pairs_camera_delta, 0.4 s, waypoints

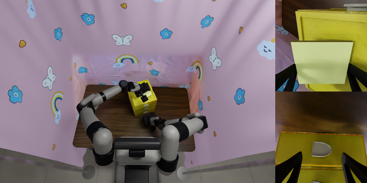R 82 205 1303, -24 -17 96, -94 31 -18, 62. L 62 6 1200, 47 28 84, -82 50 29, 76. Camera 1292, 0 -50 -86

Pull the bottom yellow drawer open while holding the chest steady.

R: position x=-8 y=-10 z=+27 rotation rx=-0.1 ry=+0.0 rz=+0.2 grip=+1 | L: position x=+0 y=+3 z=+2 rotation rx=-0.6 ry=+0.1 rz=+0.4 grip=-5
